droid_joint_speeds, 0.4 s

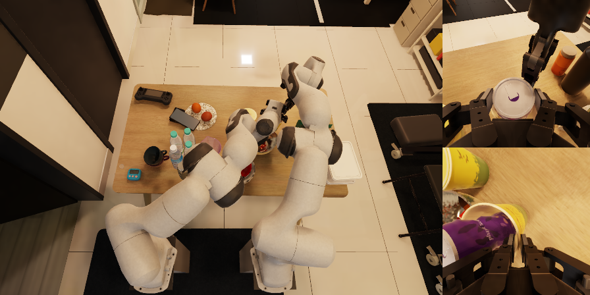R joints -15 65 1 -52 12 97 -103, 697 -370 120, -25 30 -92, 59 -71 -39, 9. L joints -59 59 24 -84 2 186 -79, 655 -314 175, 67 -35 -66, -41 -91 6, 53. Camera -97 -11 1257, 45 -2 -89, 0 -100 2

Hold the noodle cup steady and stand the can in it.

[0.00, 0.00, 0.00, 0.00, 0.00, 0.00, 0.00, 0.89, 0.06, 0.07, -0.07, 0.18, 0.02, -0.22, 0.06, 0.38]
